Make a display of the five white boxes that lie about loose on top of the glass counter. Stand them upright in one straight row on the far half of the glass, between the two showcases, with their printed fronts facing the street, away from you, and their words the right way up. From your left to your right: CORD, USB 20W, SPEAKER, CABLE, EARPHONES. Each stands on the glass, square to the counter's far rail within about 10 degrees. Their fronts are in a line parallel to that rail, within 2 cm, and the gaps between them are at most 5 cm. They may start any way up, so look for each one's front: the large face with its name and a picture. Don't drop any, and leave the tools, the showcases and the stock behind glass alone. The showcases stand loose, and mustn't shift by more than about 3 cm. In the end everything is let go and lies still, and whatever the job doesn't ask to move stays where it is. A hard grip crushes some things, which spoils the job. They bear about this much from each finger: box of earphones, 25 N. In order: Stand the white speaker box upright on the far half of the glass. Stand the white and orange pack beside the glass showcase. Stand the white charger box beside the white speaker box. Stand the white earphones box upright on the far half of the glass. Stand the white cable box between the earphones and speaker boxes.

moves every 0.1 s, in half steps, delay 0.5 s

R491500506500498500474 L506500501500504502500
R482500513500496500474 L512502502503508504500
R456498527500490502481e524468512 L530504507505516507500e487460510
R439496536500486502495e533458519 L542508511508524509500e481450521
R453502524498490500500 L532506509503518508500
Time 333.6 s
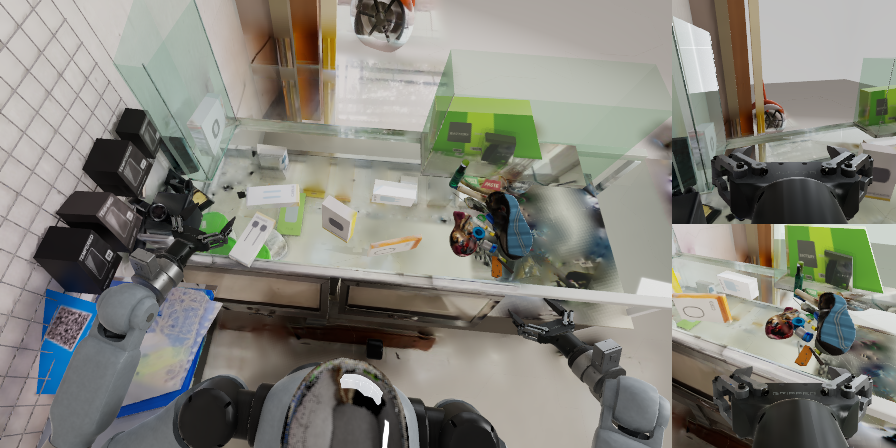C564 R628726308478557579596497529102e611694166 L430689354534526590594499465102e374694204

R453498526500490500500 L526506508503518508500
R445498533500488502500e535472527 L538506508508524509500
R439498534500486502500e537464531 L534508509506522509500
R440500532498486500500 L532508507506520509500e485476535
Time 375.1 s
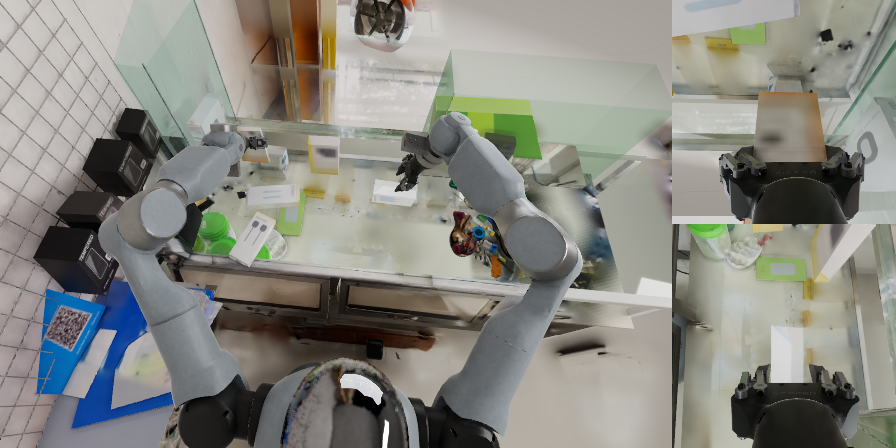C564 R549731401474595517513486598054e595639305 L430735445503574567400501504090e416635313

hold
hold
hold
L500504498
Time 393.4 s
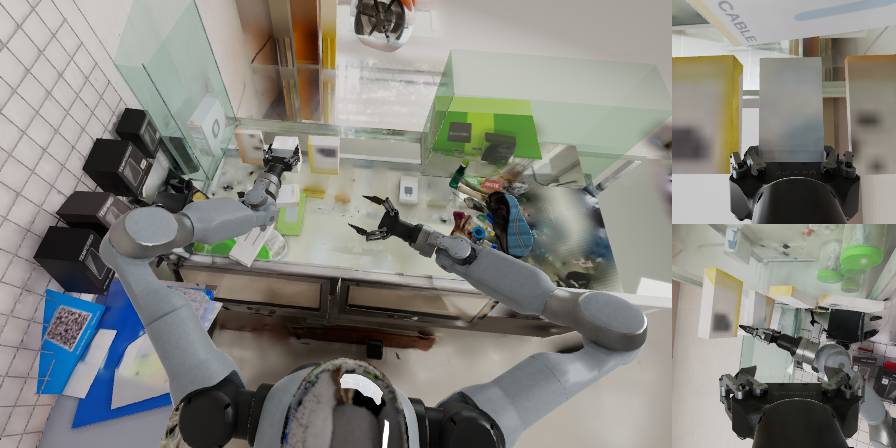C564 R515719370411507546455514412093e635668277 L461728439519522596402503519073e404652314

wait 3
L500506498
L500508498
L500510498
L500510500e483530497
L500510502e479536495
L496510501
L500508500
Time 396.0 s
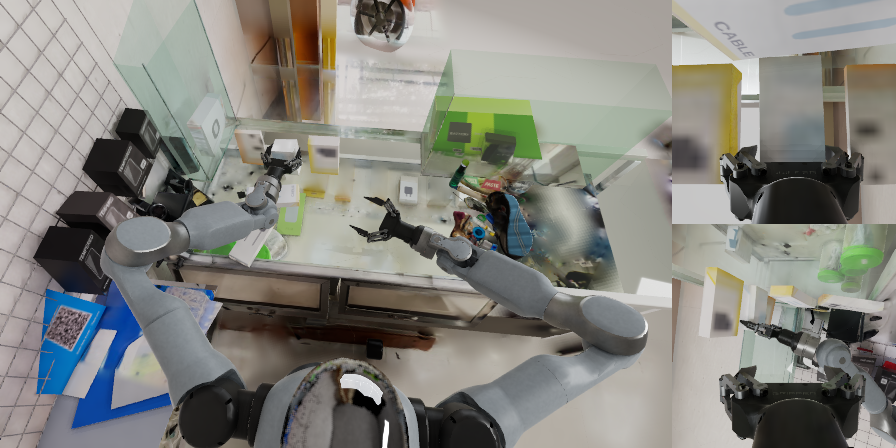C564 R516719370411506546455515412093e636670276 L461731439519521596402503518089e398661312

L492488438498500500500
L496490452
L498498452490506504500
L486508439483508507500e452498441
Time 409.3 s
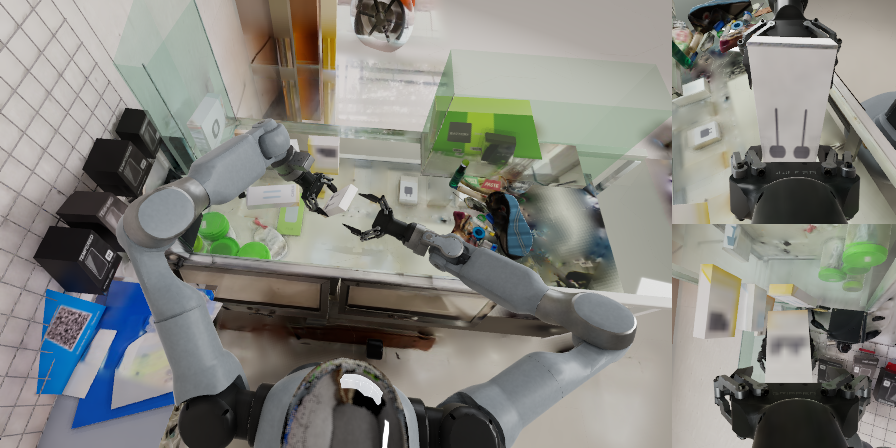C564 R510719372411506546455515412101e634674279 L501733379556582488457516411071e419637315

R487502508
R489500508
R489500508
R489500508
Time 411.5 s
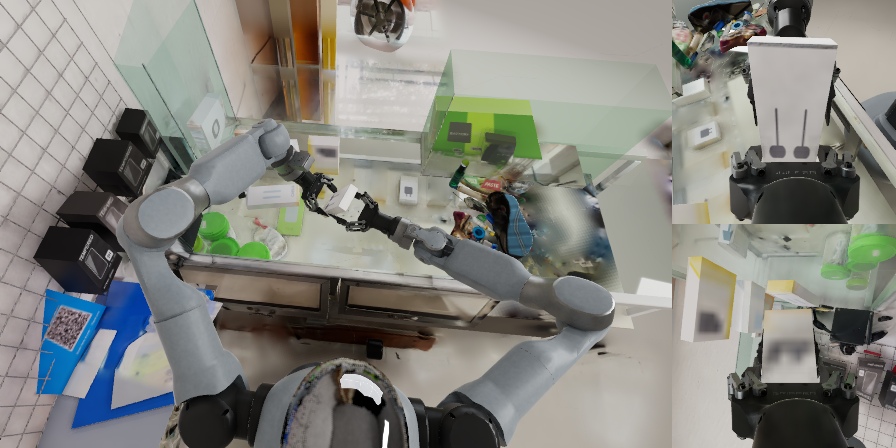C564 R501720377411506546455515412077e628675288 L501733379556582488457516411071e419637315

R500500500500500500494
R500500500500500500504
hold
hold
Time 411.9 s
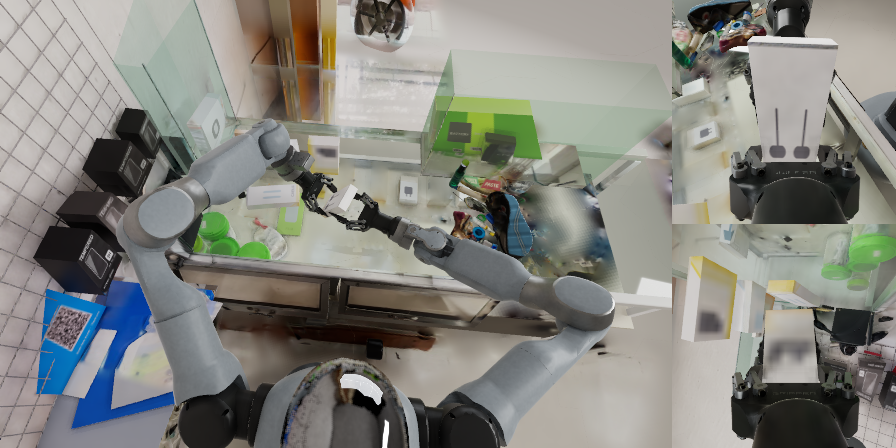C564 R501720377412506546455515412071e628675288 L501733379556582487456516411071e419637315

L500500500500500500531
L500500500500500500531
L490486502498500500525
L480472503498500500508
L465454512
L454446515500498500500
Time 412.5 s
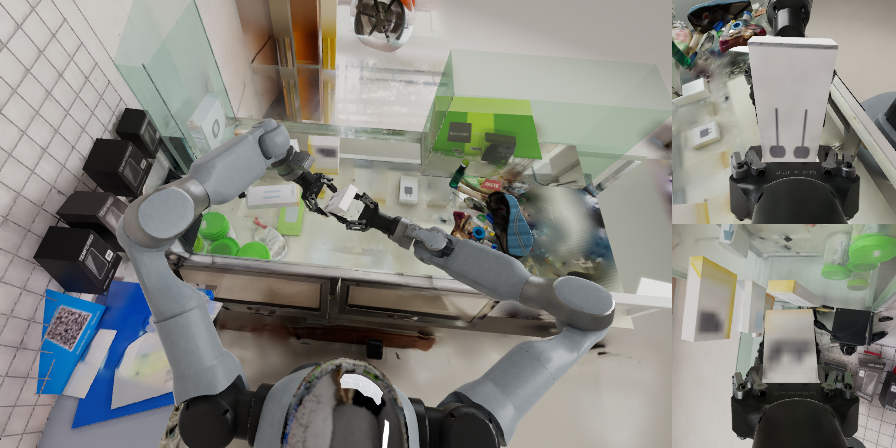C564 R501720377412506546455515412071e628675288 L501733379556582488457516411074e419637315

R510502515496506499500 L443472525498488500500
R521506529492514499500 L436500532496480503500
R534504547490524500500 L432526529492478503500
R539506556486530498500 L442530528492480503500
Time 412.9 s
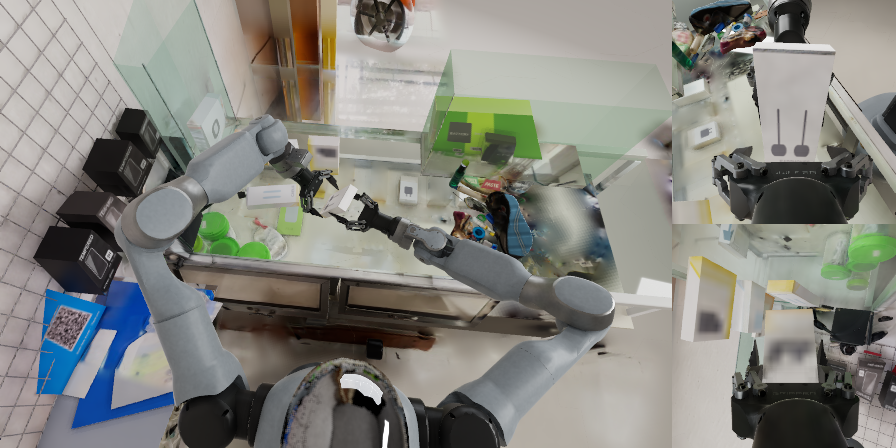C564 R501720377412506546455515412071e628675288 L500730379555582487456515411101e419636315

R526500538492520499500 L460524516494486503500
R526496538492520499500e495478505 L466520516494488503500
R539504553488528498500e493476507 L462522518494486501500
R526502538491520497500 L464522514494488503500
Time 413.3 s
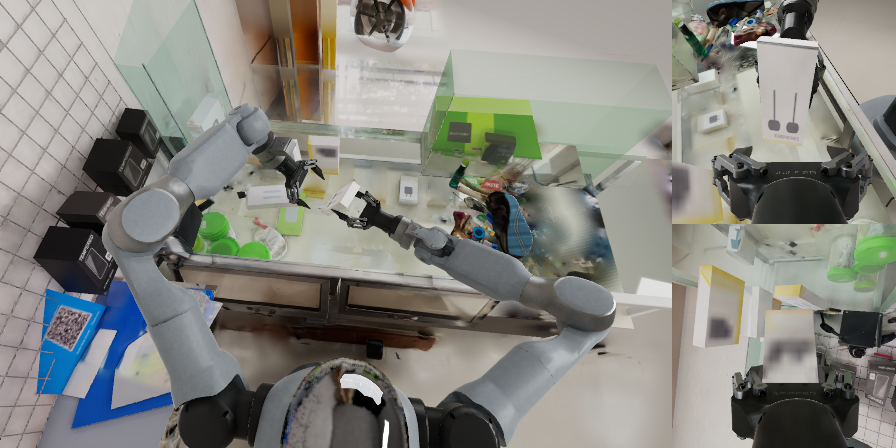C564 R504721381415509552449512415071e629674287 L489725384556582491464514408101e415636312

R526504534489520498500 L466520514496490503500
R536506549486526498500 L470520515496488501500
R524496539492518499500 L473520510496490501500
R527496540494520499500 L471518509496490503500
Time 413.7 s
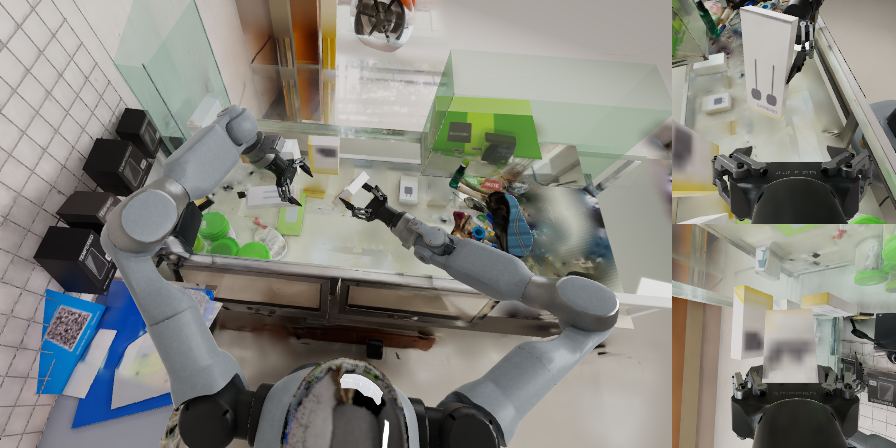C564 R512723391426515566434505425071e629672287 L481729388556583493474510404101e413638313

R540504550488530498500 L472518513496490503500
R526498538491522497500 L475516508496492501500
R526494538493520497500 L473518508496492501500
R542502550488528498500 L471518511496490501500
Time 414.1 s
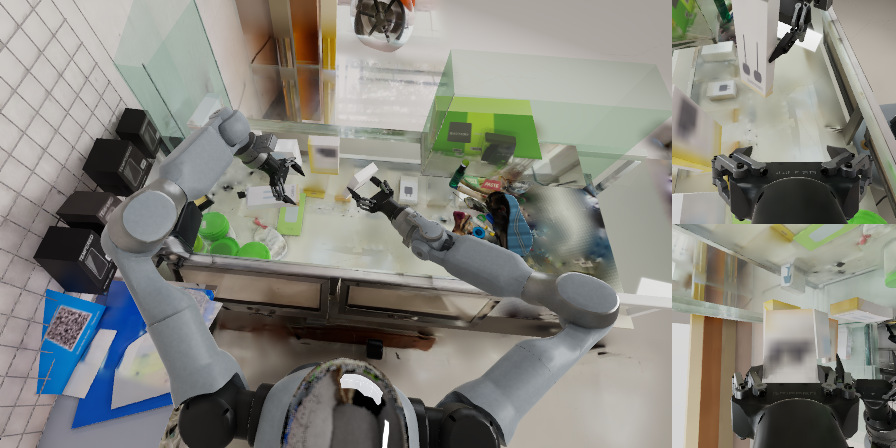C564 R519725399438522575423500437071e627670289 L475732391555583495481507402101e412640313

R528496538492520499500 L475516508496492503500
R528494538494520499500 L475516508496490503500e502502502
R544504548488530498500 L473518510496488503500
R528496538493522497500 L475516506498492502500
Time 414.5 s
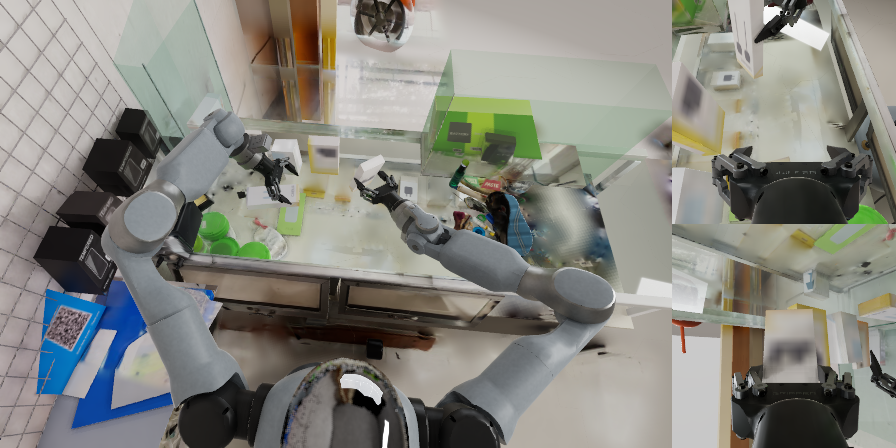C564 R525727407452529583413497451071e625669291 L471735393555584497487505401101e411642314

R526492536493520497500 L475516508498492500500
R543502544488530498500 L467520511496490501500
R530492536494520499500 L473518508496492503500
R526492534496518499500 L475516508496492503500
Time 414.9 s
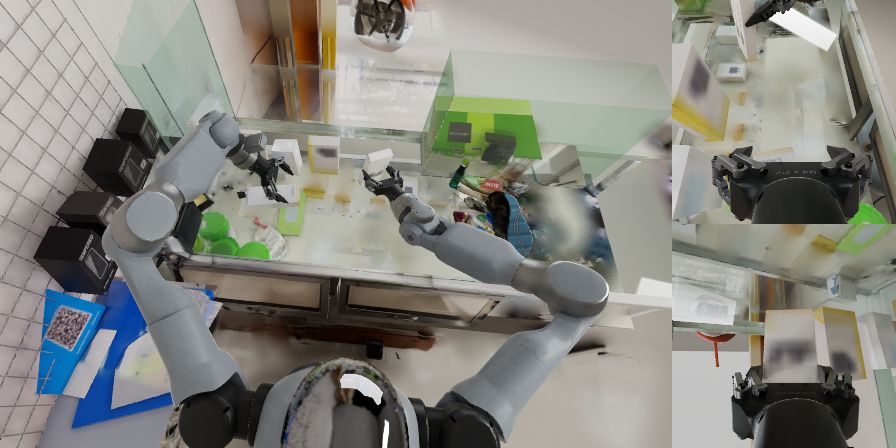C564 R534729415468537587406494468071e622668295 L467737396554584499493503400101e411643314

R536504535489524498500e466488526 L475516508496490501500
R528498534491522497500e466488526 L475518506496490501500
R520504525495516497500 L479514505496492501500
R519514519498512498500 L483512505498494500500
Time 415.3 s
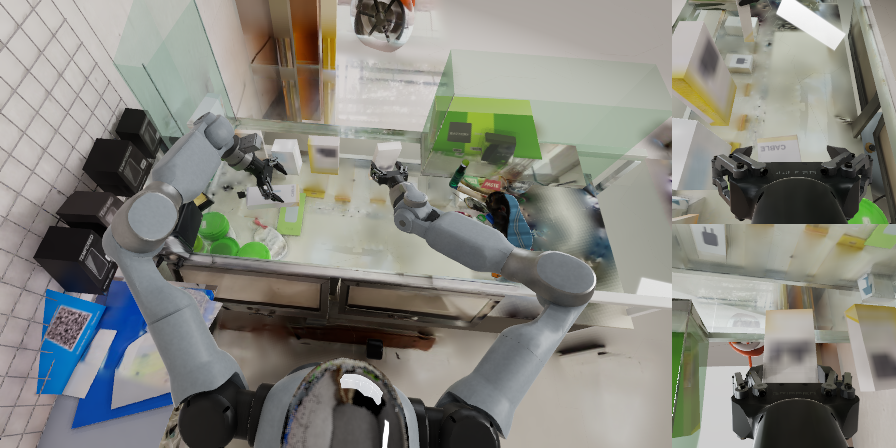C564 R541730422484544588401494485071e616667300 L463740398554584501499502400101e410645314

R514518514496510501500 L482512503498496502500
R512516512496508501500 L484510503498496502500
R506512509 L486510502498496500500
R501512504 L488510502498496500500
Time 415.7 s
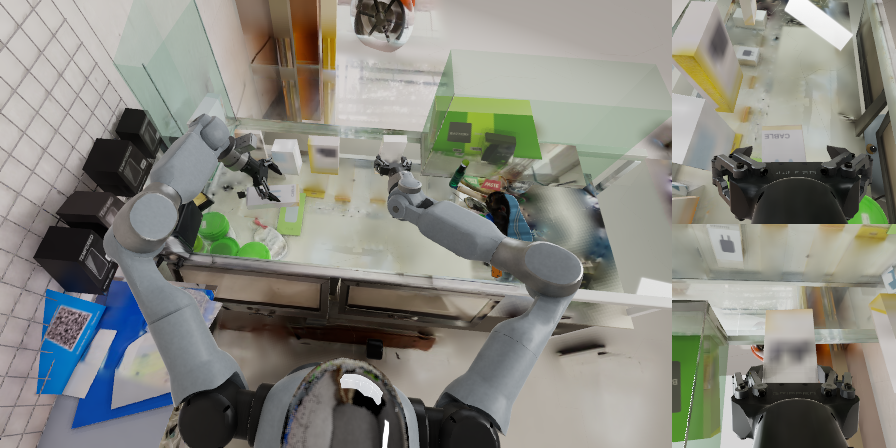C564 R547731428498549587400496500071e611666304 L459742400553585503505500400101e409646315

R500512500 L486510500
R498510500 L488508502498496500500
R500512502 L488508500
R500512502 L488508500498496500500
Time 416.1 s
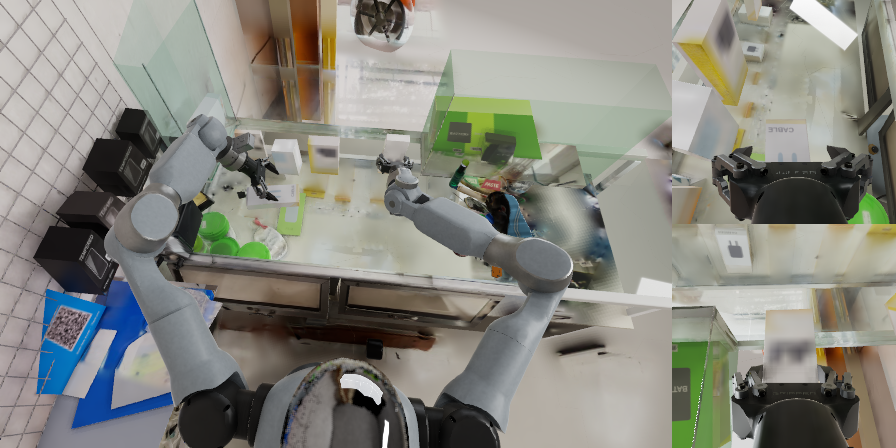C564 R550734430503551586400496506071e608667306 L457743401553585504507500400101e409647315

R500510502 L488508500
R498506500 L490508500
L491506497
L493504497
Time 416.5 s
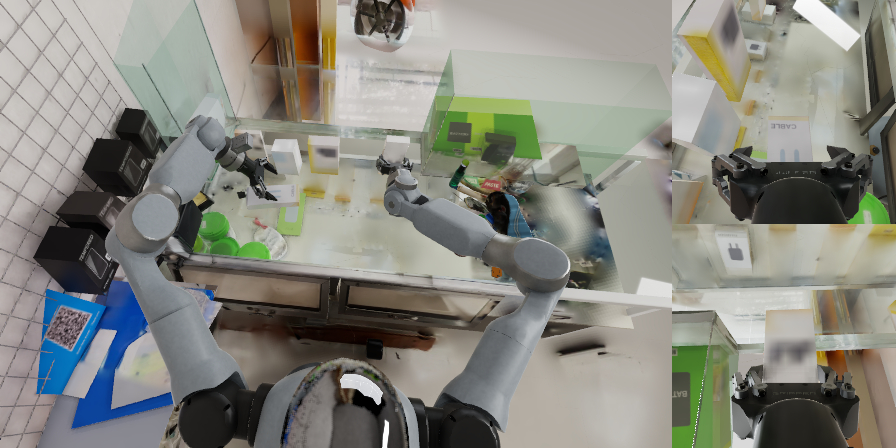C564 R550736430503552586400496506071e608668306 L456744402553585504509499400101e409648315

L495504497
L495504497
L495504497
L495502497
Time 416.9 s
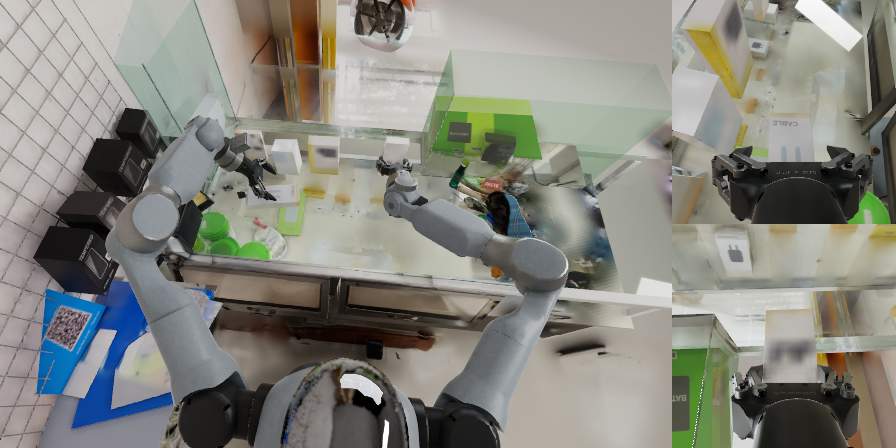C564 R550737430503552586400496506071e608669307 L455745402552585505511499401101e409649315

hold
hold
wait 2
R502502500
R502506500500502502500
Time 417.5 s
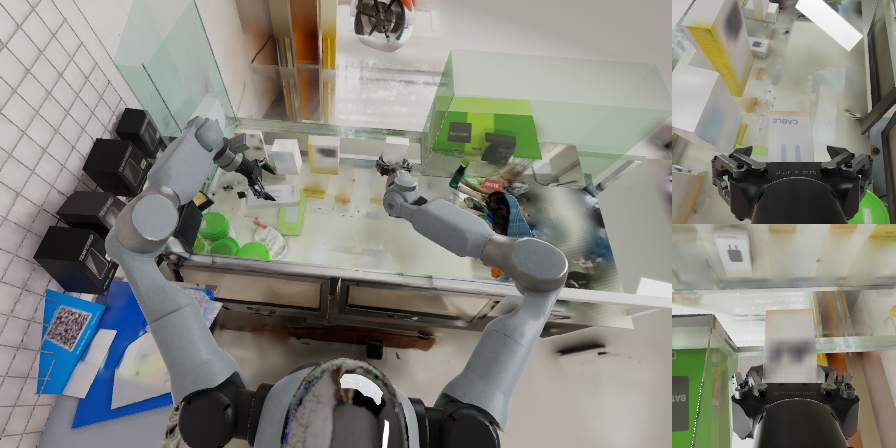C564 R550738430503552586400496506071e608669307 L454745402552585505511499401101e409649315

R502508500
R502510500
R500508500
R500508500
R498508500
R500506500e494490503
R500510498e494490503
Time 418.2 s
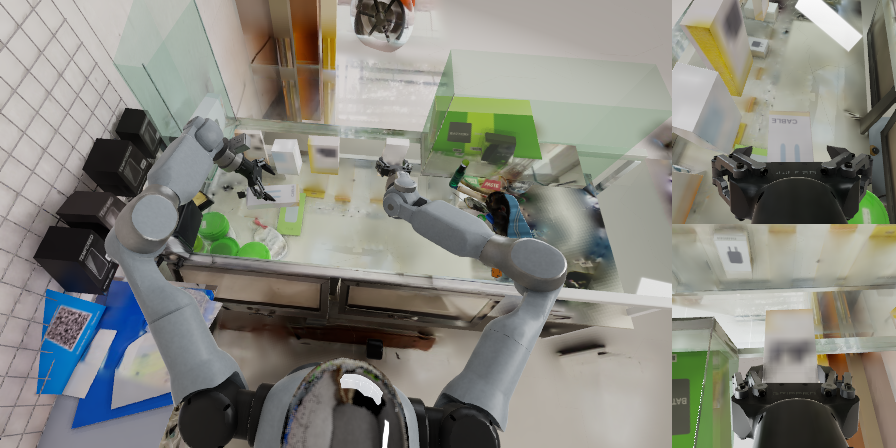C564 R550739430504551586400495507071e608670307 L454746402552585505511499401101e409649315

R500500500
R500500500500500500500
hold
hold
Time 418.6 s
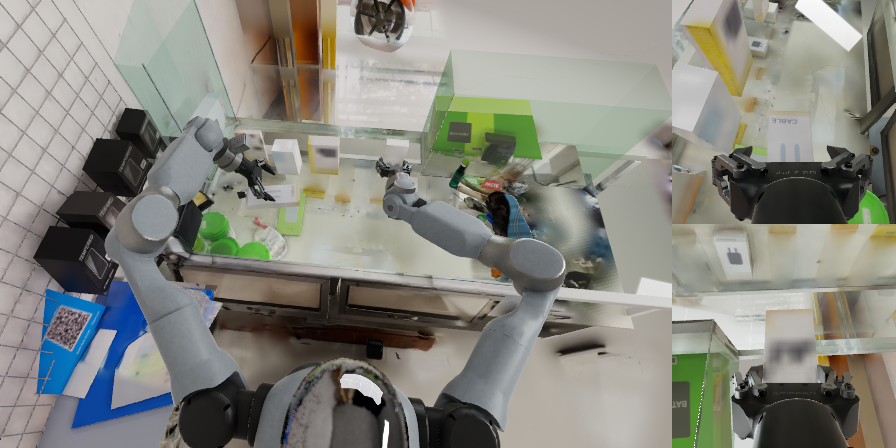C564 R550740431504551586400495507071e607670307 L454746402552585505511499401101e409649315

hold
hold
R498500498500500500517 L506510499
R500500498500500500517 L510518498
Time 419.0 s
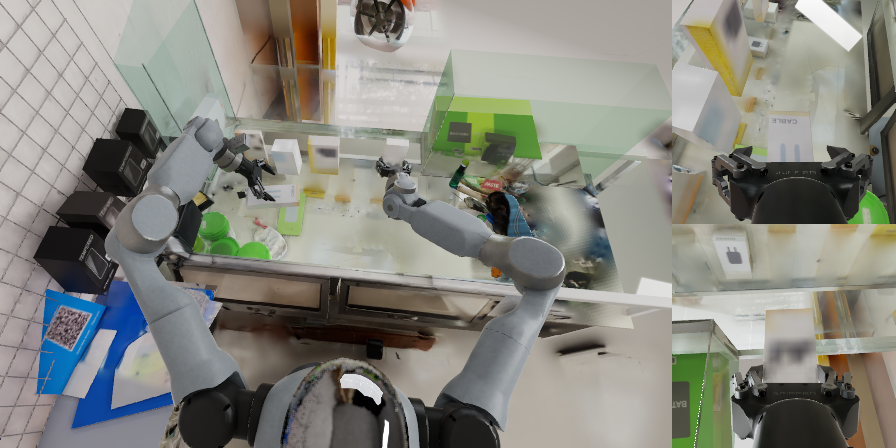C564 R550740431504551586400495507071e607669307 L454746402552585505511499401101e409649315

R500500498500500500514 L516526497
L518528499
R500492488 L524534500
R500486478 L529536502
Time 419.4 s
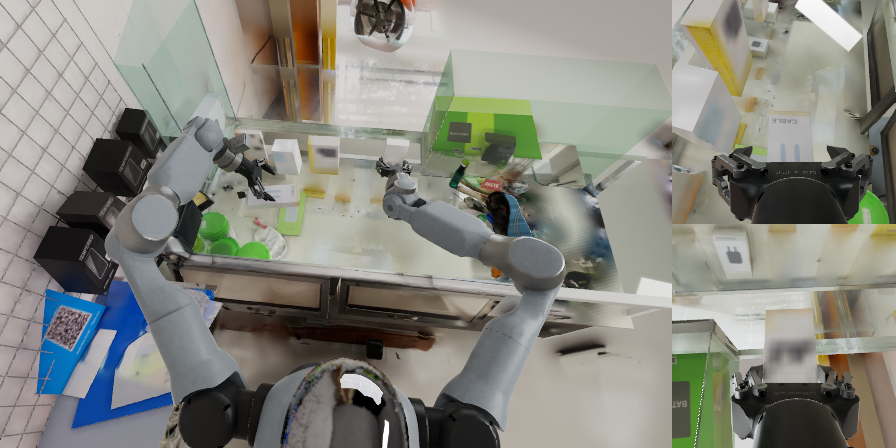C564 R550740431504551586400495507072e607669307 L454746402552585505511499401101e409649315

R499478468 L526530500
R499476468 L520518499
R497478470 L514512502
R498482476 L512510502
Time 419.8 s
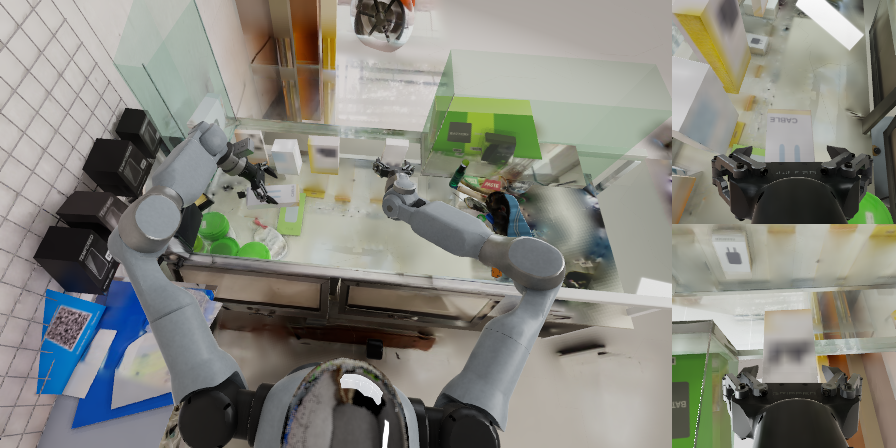C564 R550740430504551586400495507088e607669307 L456751401552585505511499401101e409650316

R499484482 L512508502
R500486486 L511504502
R498488488 L511506502
R498488490 L511508502
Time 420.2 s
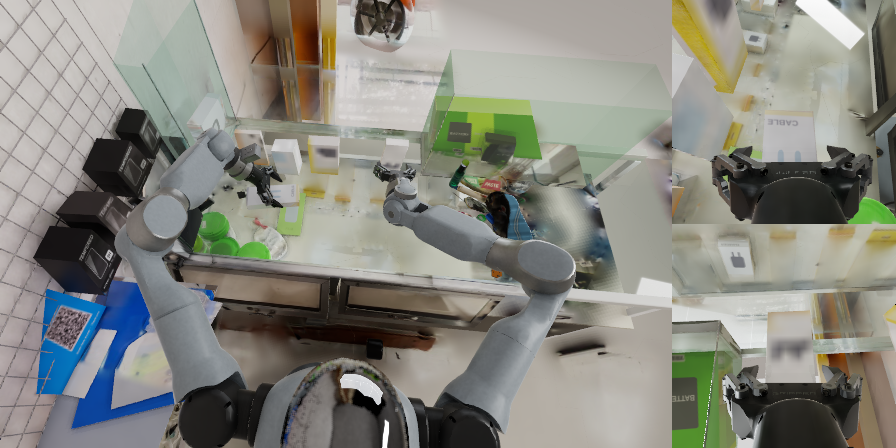C564 R550737424504551586400495507088e610666305 L459756401552585505511498401101e411653318

R499488492 L511506502
R501488494 L511504504
R499488492 L511504504
R499490494 L509504503
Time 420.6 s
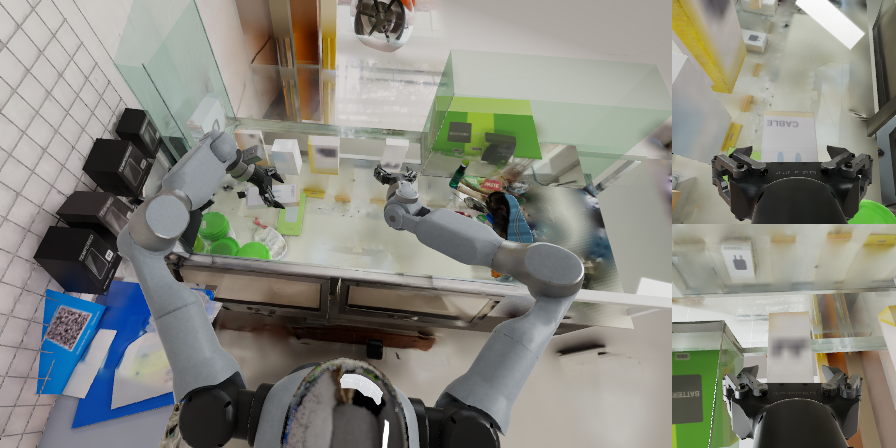C564 R550735421504551586400495507088e612665303 L460757401552585505511499401101e411653318

R500492498 L507502503
R502494500 L507500503
R500494500 L507498503
R500494502 L507498503
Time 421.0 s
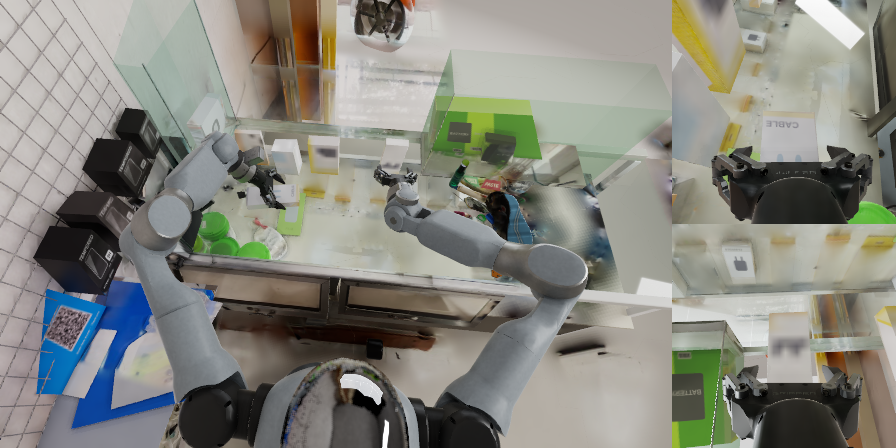C564 R550734419504551586400495507088e613664302 L461759401552585504511498401101e412654319

R500496502 L506498501
L504500501
hold
hold
hold
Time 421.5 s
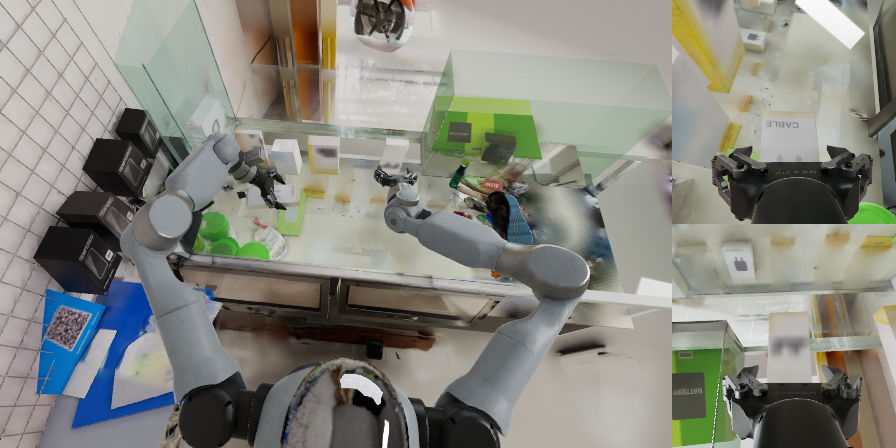C564 R550733418504551586400495507088e613664302 L461760401552585504511498401101e412654319

hold
L500500500498500500460
L500500500498500500460
L500500500500500500460
L498500500500500500460
L498500498500500500460
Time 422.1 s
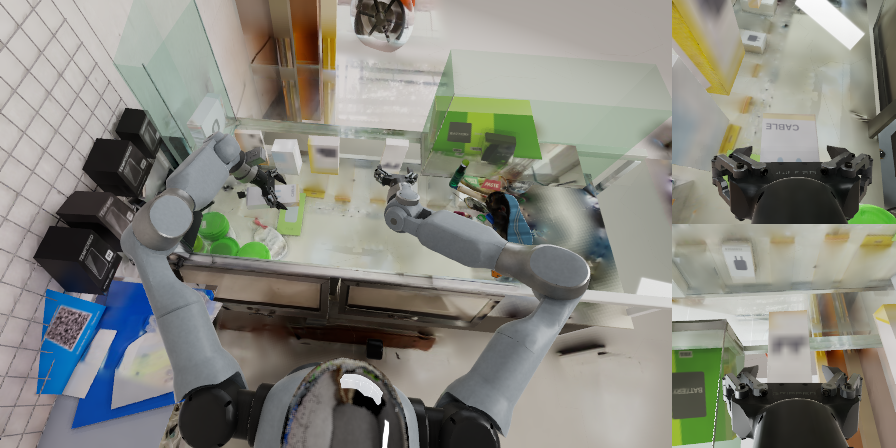C564 R550733418504551586400495507088e613664302 L462759401552585505511499401101e412654319

L498500498500500500460
L498500500500500500460
hold
hold
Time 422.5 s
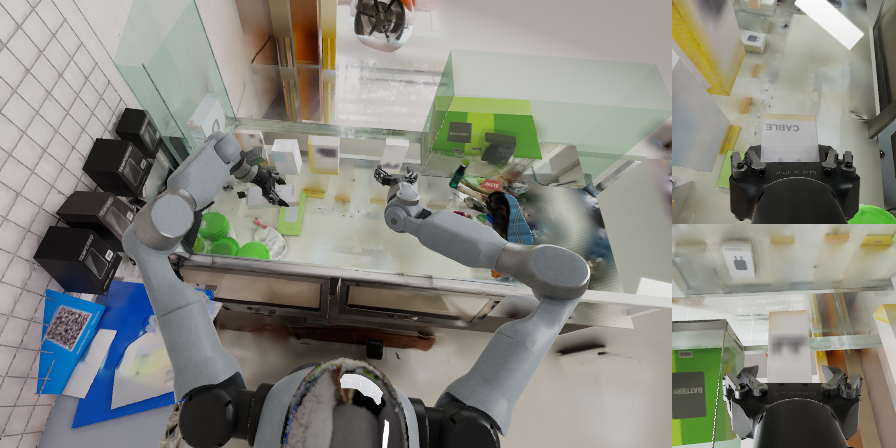C564 R550733418504551586400495507088e613664302 L462759402552585504511498401072e413655319

hold
hold
R499498492499496504514 L500488500
R498498486500494510514 L502474498
